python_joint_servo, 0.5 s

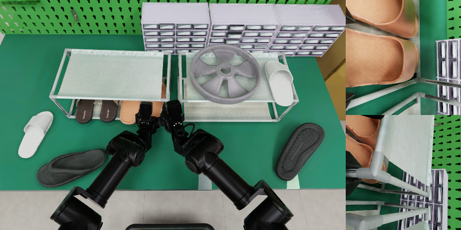R joints -32 -13 50 -82 -44 22 -33, 626 25 140, 90 24 -37, 26 -96 1, 12. L joints -30 11 -40 -63 42 23 28, 648 101 27, 83 -4 -55, -4 -100 0, 95. Camera 153 1 969, 46 0 -89, 2 -100 1
right.servo_j([-0.556, -0.227, 0.878, -1.425, -0.772, 0.392, -0.578])
right.gripper.move(0.012)
left.servo_j([-0.515, 0.188, -0.698, -1.103, 0.729, 0.393, 0.492])
left.gripper.move(0.095)

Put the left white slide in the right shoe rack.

right.gripper.move(0.000)
left.servo_j([-0.286, 0.465, -0.597, -1.641, 0.903, 0.556, 0.616])
